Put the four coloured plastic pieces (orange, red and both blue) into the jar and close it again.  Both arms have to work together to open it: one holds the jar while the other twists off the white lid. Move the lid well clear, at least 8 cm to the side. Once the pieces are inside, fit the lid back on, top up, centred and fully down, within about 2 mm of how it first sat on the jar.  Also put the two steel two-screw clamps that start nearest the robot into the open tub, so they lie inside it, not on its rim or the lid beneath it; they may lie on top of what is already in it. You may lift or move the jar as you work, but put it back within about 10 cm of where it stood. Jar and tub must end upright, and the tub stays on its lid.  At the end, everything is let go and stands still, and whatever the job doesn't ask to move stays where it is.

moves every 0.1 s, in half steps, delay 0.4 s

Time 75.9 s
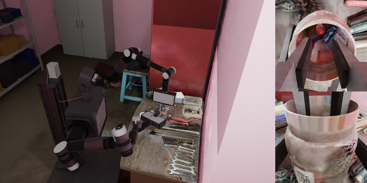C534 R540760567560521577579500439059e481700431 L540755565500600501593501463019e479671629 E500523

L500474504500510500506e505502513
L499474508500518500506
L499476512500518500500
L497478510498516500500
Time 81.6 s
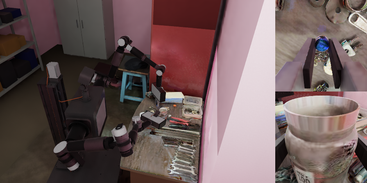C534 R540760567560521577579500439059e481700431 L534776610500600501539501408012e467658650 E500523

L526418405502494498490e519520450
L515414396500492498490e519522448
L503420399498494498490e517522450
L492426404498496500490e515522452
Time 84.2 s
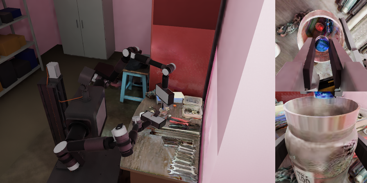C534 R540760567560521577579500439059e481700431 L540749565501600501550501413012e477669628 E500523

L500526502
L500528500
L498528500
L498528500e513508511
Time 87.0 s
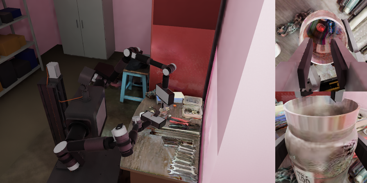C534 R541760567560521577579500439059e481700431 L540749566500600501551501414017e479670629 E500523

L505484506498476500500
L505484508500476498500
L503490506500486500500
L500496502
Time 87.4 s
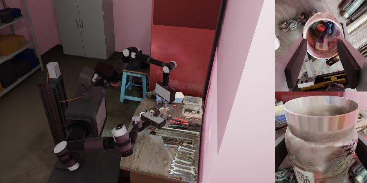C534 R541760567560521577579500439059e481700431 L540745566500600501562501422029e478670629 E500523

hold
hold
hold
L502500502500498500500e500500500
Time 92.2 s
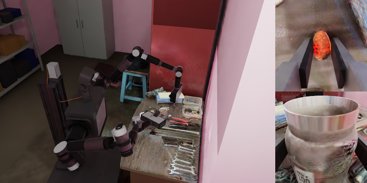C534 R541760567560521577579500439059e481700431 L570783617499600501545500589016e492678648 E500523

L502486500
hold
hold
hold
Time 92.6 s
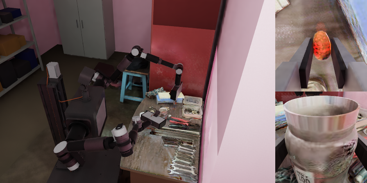C534 R541760567560521577579500439059e481700431 L570778618499600501545500589015e491677648 E500523

L497496494500504500490e498498498
L494484479500516500490e493494493
L487470455498530498490e490492485
L481456436498542498490e484488478
L473444420500554498490e480486468
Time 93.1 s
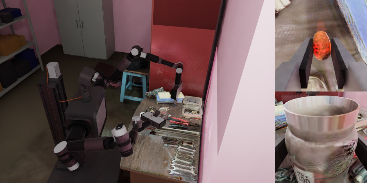C534 R541760567560521577579500439059e481700431 L570776618499600501545500589015e490676648 E500523

L466438409500562498490e478484464
L458436404500568498490e474484463
L449436403500570498490e472484461
L442438406500570498490e470484461
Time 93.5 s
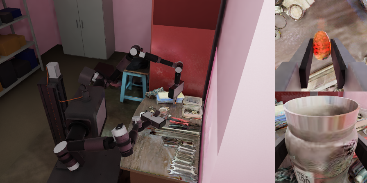C534 R541760567560521577579500439059e481700431 L567770610500600500563500578015e488675645 E500523

L440442412500568500490e472486463
L441448420502564500490e474490465
L444458430502556500490e477492468
L449466441500546500490e479492474
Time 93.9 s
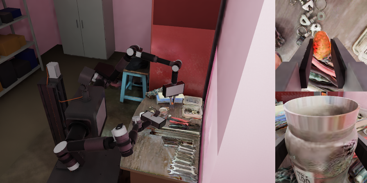C534 R541760567560521577579500439059e481700431 L557755588500600499595500531015e483671636 E500523

L464476460500534500490e484494482
L477486476502520500490e491498489
L491494491502508500490e498500496
L498500498
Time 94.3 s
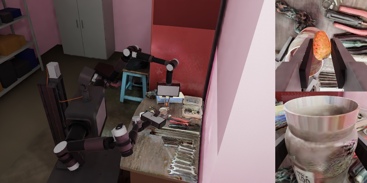C534 R541760567560521577579500439059e481700431 L545745572500600500599500486015e478669630 E500523

hold
hold
hold
L497510494
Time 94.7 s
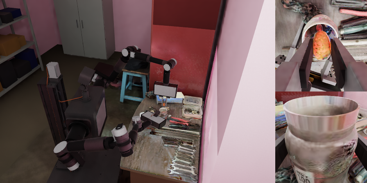C534 R541760567560521577579500439059e481700431 L541742567500600501596501473015e476668627 E500523

L495520490
L493524489
L493520491
L498522496
L500526500
L498528500e511504513
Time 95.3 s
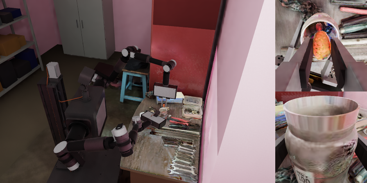C534 R541760567560521577579500439059e481700431 L540744566500600501596500473015e476669627 E500523

L498526502e512504515
L500528500
L500528500
L498530500
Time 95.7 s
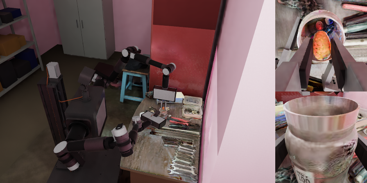C534 R541760567560521577579500439059e481700431 L540748565500600501596500473015e476669627 E500523

L498528500
L500528500
L500526500
L498528500
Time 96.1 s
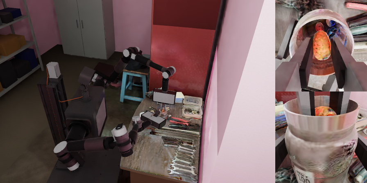C534 R541760567560521577579500439059e481700431 L540754565500600501596500472015e478670628 E500523

L498526502
L500516502500500500514e509504511
L500504500500500500505e507504509
L498500498498500500495
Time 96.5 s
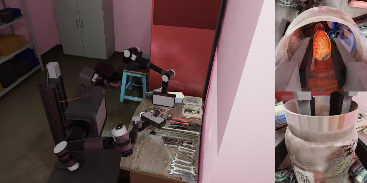C534 R541760567560521577579500439059e481700431 L539761565500600501596500472015e479671628 E500523

hold
hold
hold
hold
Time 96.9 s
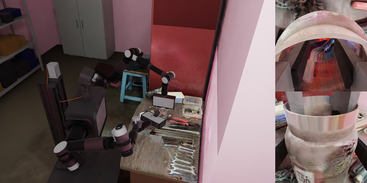C534 R540760567560522577579500439059e481700431 L540764565500600501596500472022e480672629 E500523

L500488500
L500476500
L500474500
L502478500
L502476500
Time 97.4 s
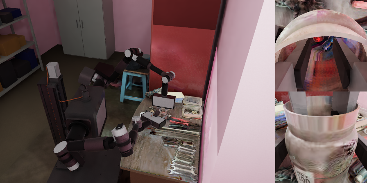C534 R540760567560522577579500439059e481700431 L539764565500600501596500472020e480672630 E500523

L500472500
L500472500
L500476500
L502476500
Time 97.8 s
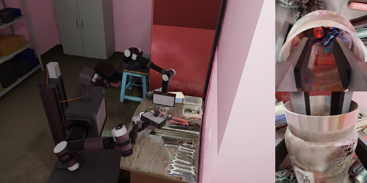C534 R540760567560521577579500439059e481700431 L539759565500600500596500473020e480671630 E500523

L502474498
L500472498
L500476500
L494480505500490500540
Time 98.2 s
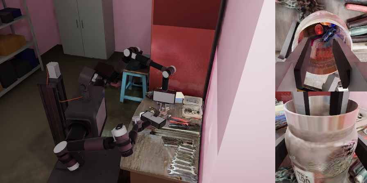C534 R540760567560521577579500439059e481700431 L540753566500600500596500473020e479670630 E500523

L489482507500478500540e493492509
L489480507500476500529e491490511
L487482507500476500514
L487482509500476500500
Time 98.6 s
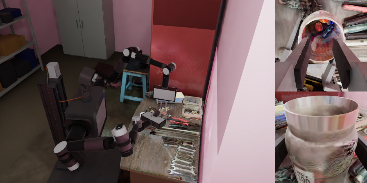C534 R540760567560521577579500439059e481700431 L539747565500600500597500474032e478669629 E500523

L489482509500478500500
L489482509500476500500
L487482509500476498500
L487480509500476498500
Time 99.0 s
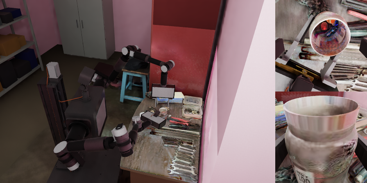C534 R540760567560521577579500439059e481700431 L537744566500600500599500490074e475667630 E500523

L489480509500476500500
L489482509500476500500
L489482509500476500500
L493488507500488500500
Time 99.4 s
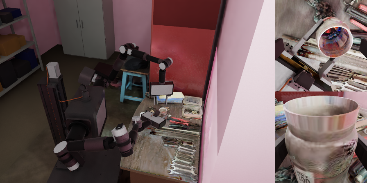C534 R540760567560521577579500439059e481700431 L534741568500600500600500508074e471664631 E500523

L498496502
hold
hold
L498506504e498498502
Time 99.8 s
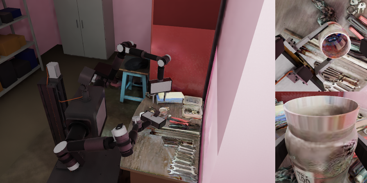C534 R540760567560521577579500439059e481700431 L531736570500600500596500527074e467662631 E500523

L493524511502502500500e493494509
L486544518502506500500e486490516
L475562527500508500500e480484524
L461576534502510500500e475480529
L450582542502512500500e471480533
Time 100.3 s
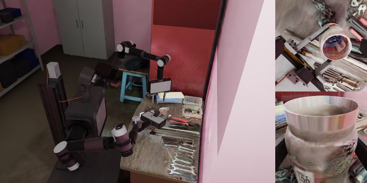C534 R540760567560521577579500439059e481700431 L531737571500600500596500528074e466661632 E500523

L440586543500514500500e470480535
L432582545500514502500e469482533
L430574544500512502500e471484531
L436562537498512500500e475486529
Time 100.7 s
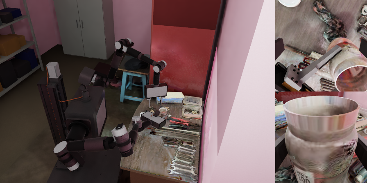C534 R540760567560521577579500439059e481700431 L524752577500600501598499521074e462658637 E500523

L449544528498510500500e480490520
L470524517e489496511
L489510507e496498504
L498502500
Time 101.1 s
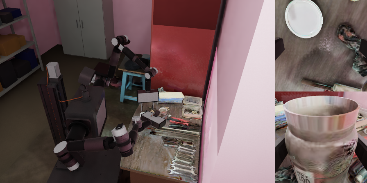C534 R540760567560521577579500439059e481700431 L511769585500600501599500511074e456654643 E500523

hold
hold
hold
L500512500
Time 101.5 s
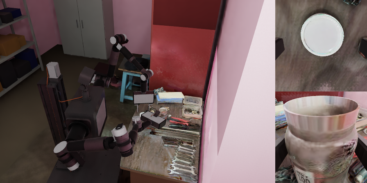C534 R540760567560521577579500439059e481700431 L505774589500600500600500507074e454653646 E500523

L500524500
L498530500
L498524500
L500522500
L500524500e524510501
L500526500e525510503
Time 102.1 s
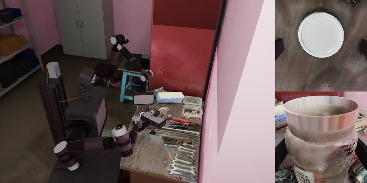C534 R540760567560521577579500439059e481700431 L506776588501600499600499507074e455653646 E500523

L498524498
L498514498
L500504500500500502460
L500500500500500502460
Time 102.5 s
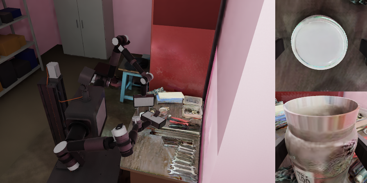C534 R540760567560521577579500439059e481700431 L506781589501600500600499507074e458655644 E500523

L500502500500500500460
L500502500500500500460
L500500500500500500460
L500488500
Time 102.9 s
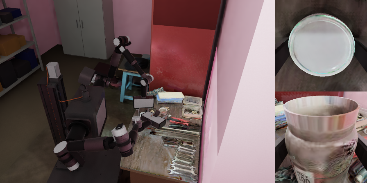C534 R540760567560521577579500439059e481700431 L505784588500600500600500507056e460656644 E500523

L500476500
L500472500
L502474500
L502474500e500500518
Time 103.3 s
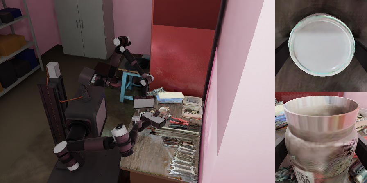C534 R540760567560521577579500439059e481700431 L505784589500600500600500507056e460656645 E500523

L500474498e500500520
L500474498
L502486500
hold
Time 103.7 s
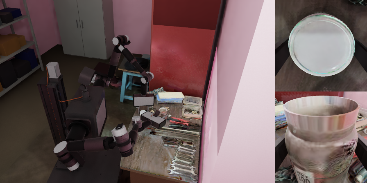C534 R540760567560521577579500439059e481700431 L505778589500600501600500507056e458655646 E500523

hold
hold
L508494495e502500496
L529474485e507504487
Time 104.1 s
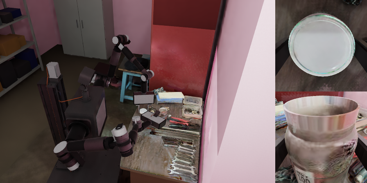C534 R540760567560521577579500439059e481700431 L505775589500600500600500507056e458654649 E500523

L553448472502498498490e516508476
L566428463e521512468
L572414456e524516461
L567406453e528518459
L556408456e526518461
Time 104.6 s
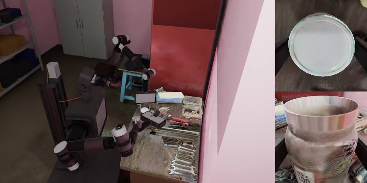C534 R540760567560521577579500439059e481700431 L510770587500600500600500508056e458655647 E500523

L544416459e522518463
L527438471498502502490e517514472
L514464482e510510483
L505486493e505504493
